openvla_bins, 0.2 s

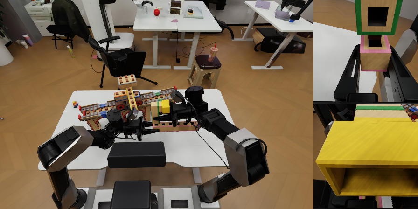R -3 47 597, -99 12 9, 0 -59 81, 31. L -1 104 637, 100 -4 -3, 0 59 -81, 31. Camera 804, 1 -63 -78

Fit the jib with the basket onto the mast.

128 131 129 128 128 128 0 128 128 128 128 128 128 0
